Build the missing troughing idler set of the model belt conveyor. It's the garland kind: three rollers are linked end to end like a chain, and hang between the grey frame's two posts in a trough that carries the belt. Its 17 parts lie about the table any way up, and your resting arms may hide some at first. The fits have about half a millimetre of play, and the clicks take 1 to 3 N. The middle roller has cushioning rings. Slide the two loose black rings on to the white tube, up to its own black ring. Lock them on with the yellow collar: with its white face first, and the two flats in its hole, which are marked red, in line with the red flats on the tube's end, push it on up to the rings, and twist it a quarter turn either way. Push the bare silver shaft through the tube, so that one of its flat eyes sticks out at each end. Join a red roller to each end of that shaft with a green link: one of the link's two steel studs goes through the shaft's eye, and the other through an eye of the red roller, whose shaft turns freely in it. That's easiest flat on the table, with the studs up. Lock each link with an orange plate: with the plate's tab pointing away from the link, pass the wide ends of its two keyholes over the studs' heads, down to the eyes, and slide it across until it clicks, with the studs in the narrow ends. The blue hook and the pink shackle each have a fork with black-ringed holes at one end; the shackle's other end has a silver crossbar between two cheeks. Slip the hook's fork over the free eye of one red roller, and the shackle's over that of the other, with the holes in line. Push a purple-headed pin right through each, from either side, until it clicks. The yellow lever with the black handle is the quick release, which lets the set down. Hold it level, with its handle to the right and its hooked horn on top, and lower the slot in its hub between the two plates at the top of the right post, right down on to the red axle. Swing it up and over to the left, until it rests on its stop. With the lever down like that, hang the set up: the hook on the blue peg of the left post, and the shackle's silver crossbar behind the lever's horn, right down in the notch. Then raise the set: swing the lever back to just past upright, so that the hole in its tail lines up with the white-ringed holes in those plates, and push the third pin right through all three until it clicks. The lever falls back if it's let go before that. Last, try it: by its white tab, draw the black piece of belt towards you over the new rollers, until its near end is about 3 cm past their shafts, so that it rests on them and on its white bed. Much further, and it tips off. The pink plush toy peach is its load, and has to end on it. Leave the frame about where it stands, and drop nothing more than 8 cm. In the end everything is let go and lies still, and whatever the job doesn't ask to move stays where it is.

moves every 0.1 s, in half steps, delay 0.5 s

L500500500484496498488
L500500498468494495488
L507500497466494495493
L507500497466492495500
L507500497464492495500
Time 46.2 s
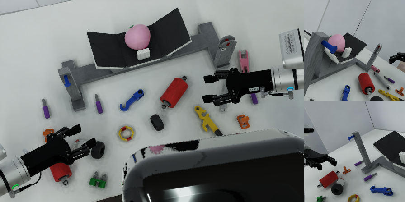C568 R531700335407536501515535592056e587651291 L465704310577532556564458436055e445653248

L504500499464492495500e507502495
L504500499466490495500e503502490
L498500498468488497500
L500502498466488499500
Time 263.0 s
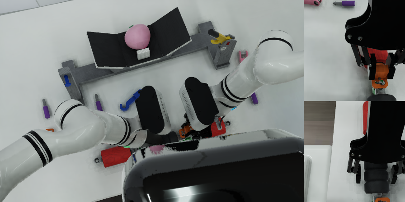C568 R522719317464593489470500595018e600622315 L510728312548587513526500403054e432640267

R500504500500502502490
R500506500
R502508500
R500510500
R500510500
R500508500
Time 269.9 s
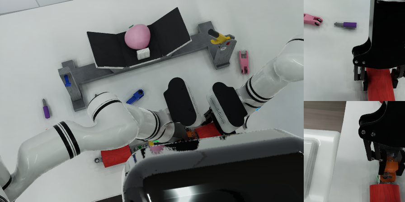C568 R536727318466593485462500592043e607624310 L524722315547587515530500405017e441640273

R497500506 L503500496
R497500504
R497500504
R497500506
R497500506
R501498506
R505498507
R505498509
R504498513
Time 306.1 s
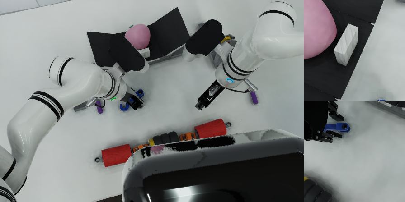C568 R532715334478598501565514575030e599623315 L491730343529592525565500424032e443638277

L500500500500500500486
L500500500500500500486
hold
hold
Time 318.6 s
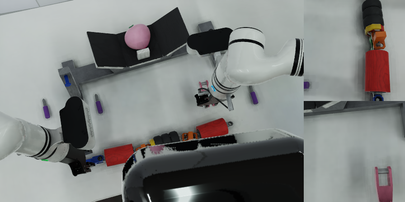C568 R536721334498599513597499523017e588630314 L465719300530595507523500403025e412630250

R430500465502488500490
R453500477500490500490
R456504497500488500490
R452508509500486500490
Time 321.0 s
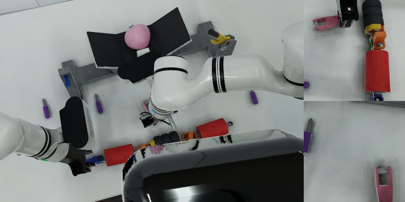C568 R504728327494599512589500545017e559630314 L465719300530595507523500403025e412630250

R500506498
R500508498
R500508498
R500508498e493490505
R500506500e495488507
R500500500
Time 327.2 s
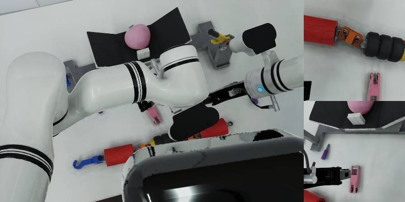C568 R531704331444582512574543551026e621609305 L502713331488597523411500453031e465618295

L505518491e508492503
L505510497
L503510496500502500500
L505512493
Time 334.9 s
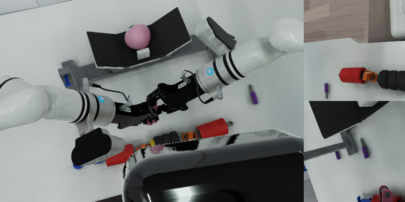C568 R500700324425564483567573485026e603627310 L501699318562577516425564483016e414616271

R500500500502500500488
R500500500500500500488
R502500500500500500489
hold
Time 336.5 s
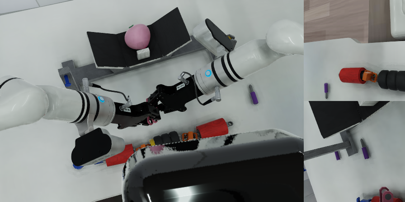C568 R499701324425565484567573486013e603627310 L501700318562577516425564483026e413616270

R542504502489516476490 L471468492
R553504512492518473490 L460486508504494517500
R554504514492518473490 L454504525507490531500
R553504512494518473490 L454504538513496534500
R551504512494520473490 L454506538513496534500e518476531
R551506512496518473490e498460514 L453512533511496536500e522490532
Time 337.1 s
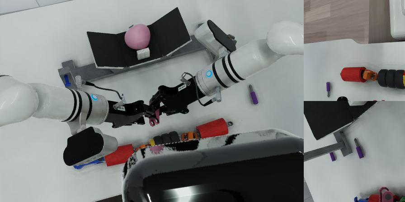C568 R503702323430570485571566477013e604623312 L498694317563576516426565484026e411611270

R551508514496518473490e496466512 L457516532509496536500
R553512508496520473490 L459520532509494534500
R551510508498522473490 L461520531509494534500
R549512509498520473490 L459524530507494535500
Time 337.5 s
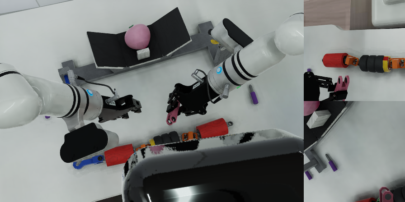C568 R515703324444582488578548460013e605611317 L487696322542588524414547479026e413604275

R551512510498520473490 L459526532507496535500
R551514508500522476490e493500503 L461530531507494533500
R551516508502522476490e496510501 L461532529507494533500
R552522502500524474490 L482518515503498519500
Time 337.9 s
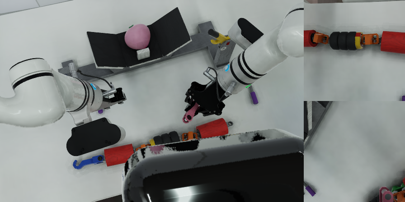C568 R526706325459591493577530444013e604604319 L477700329517594531406525475026e419604282

R552522502500524474490 L503504505e508520499
R548522505504522476490 L502498502e499518494
R550524503504524476490e490530499
R548524503506524477490e490538497
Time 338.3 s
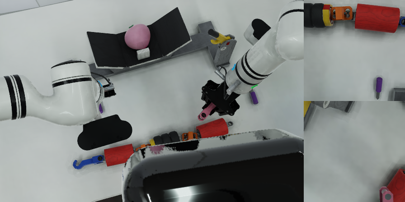C568 R536709327476597497570515431013e601601321 L467707335491593536405502470026e428607288

R553528500506526477490
R548528501505522479490
R540524504505518481490
R528518502504514484490e491534493
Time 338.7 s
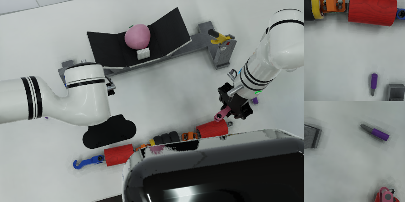C568 R547713327494600501557505418013e598604322 L467707336489593536404500471026e431610289

R518516501504512488490e496538489
R517522494503510492490
R512518498503508494490
R510514500503506494490
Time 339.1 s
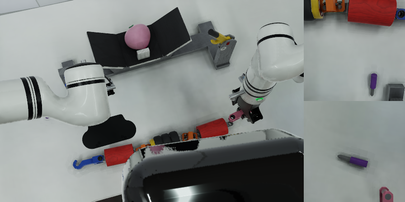C568 R558719328510599504542500409013e596610322 L467707336489593536404500471026e431611289

R508512501503504494490
R506508499e499520492
R500506500e501522490
R498510498
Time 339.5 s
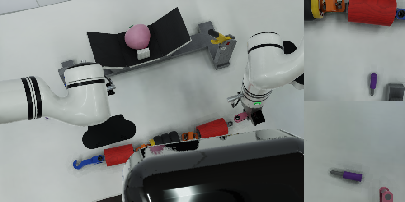C568 R561722328517598506535500406013e594615321 L467707336489593536404500471026e431611289

R496510497
R496510499
R498506500
hold
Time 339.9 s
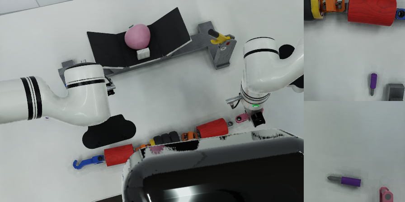C568 R562724328519598507533500406013e593618320 L467707336489593536404500471026e431611289

hold
hold
R498502500
R496502497
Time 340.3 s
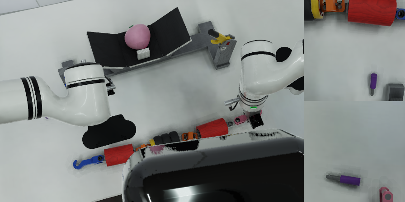C568 R561726327519598507533500406013e592620319 L467707336489593536404500471026e431611289

R494500497
R494500499
R492502501
R494502501
R494502499500502502490e505510493
R496504501499502504490e509510491
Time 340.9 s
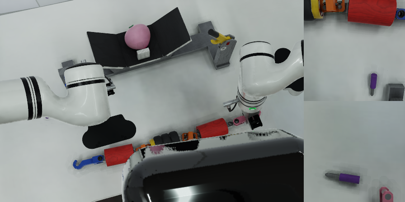C568 R561726327519598506533500406013e592621319 L467707336489593536404500471026e431611289

R500506498
R498504500500500502490
R496506499497500508490
R494508499494500515490
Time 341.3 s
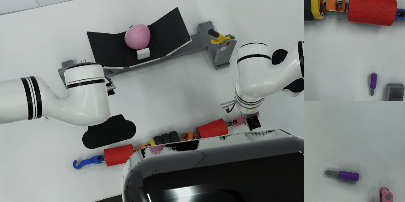C568 R559726327518598507533500405013e591621319 L467707336489593536404500471026e431611289

R492508497493502519490
R492508497492502523490
R489506494495502518490
R491504493497504508490
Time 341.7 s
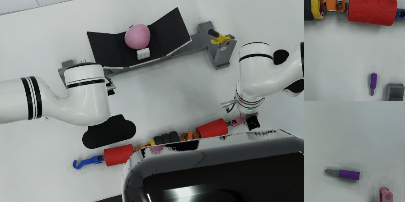C568 R559727327516599506533500406013e594622317 L467707336489593536404500471026e431611289

R491502493
R489502492497500504490
R487502492497500506490
R489502492
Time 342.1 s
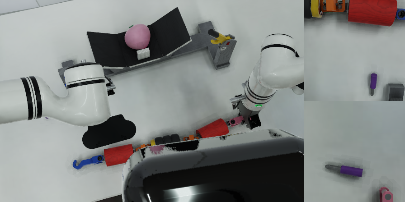C568 R558728327503600502533500406013e600621315 L467707336489593536404500471026e431611289

R497500495
hold
hold
hold
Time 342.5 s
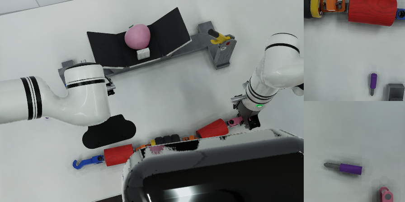C568 R556728326500600500533500406013e602621315 L468707336489593536404500471026e431611289

hold
R500500500500500500514 L503530496
R500500500500500500511 L503560490
R500500500500502500508 L504546488
L505540493
L503546496e509550481
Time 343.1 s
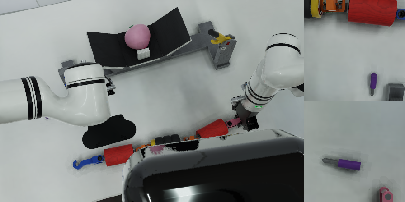C568 R556728326500600500533500406013e602621314 L468707336489593536404500471026e431612289

L503548490e509554477
L503540490
L503522496
L502518500
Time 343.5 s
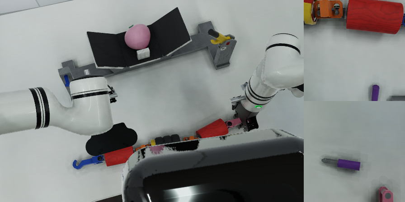C568 R556728326500600500532500405022e602621314 L468716335489592537404500471026e433618287

L499518506
L499518504e508522489
L499516504e506522487
L498514500
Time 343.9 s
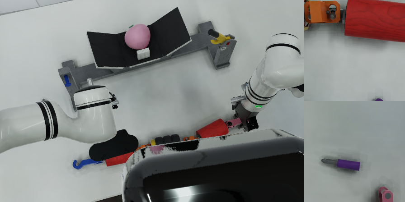C568 R556728326500600500532500405022e602621314 L468724334489593536404500471026e434625284

L500512502
L501508504
L499508504
L499510504
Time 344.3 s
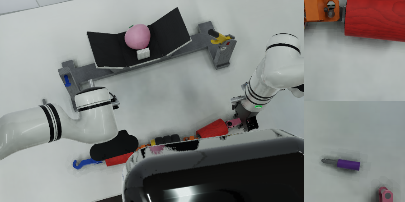C568 R556728326500600500532500405022e602621314 L468727335489593536404500471026e435627283

L500508502
L500504500500500502474
L500502500500500502474e501510494
L500500500502500500487e499508494
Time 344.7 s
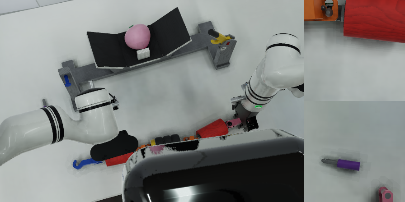C568 R556728326500600500532500405022e602621314 L468729335489593536404500471026e436629282

L498502498500500500490
L498500500500500500490
L498500502500498500490
hold
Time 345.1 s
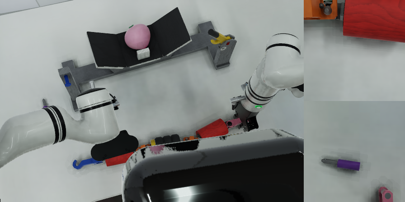C568 R556728326500600500532500405022e602621314 L468730336488592536404499471011e437629282

hold
hold
hold
R500486500 L508472499501496494490
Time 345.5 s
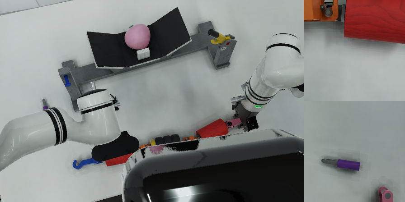C568 R556728326500600500532500405022e602621314 L468730335488592536404500471011e437630282

R500472500 L516446498501492490490
R501462504 L524452500505484482490
R501458504 L533470495506478477490
R510454514 L540482492504478474490
R520450525 L541484494504478474490
R529446535 L539486494504478474490
